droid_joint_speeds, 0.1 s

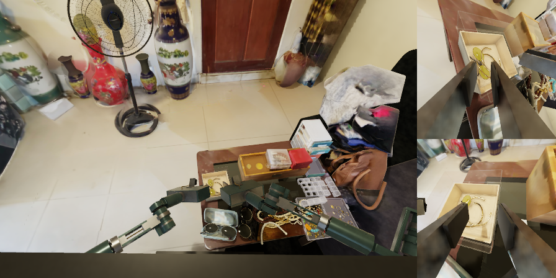R joints -73 72 28 -83 -7 37 56, 501 -86 87, 64 36 -68, 34 -92 -16, 38. L joints -82 -92 141 -82 20 32 -57, 480 30 83, 53 -50 -68, -19 -86 48, 17. Torso joints 16. Base. Camera 108 0 914, 62 1 -79, 1 -100 0

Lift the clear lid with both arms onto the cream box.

[-0.02, 0.00, 0.00, 0.00, -0.02, 0.00, 0.01, 0.54, 0.00, 0.00, 0.00, 0.02, 0.01, -0.01, -0.02, 0.80, 0.000, 0.000, 0.000, 0.00]
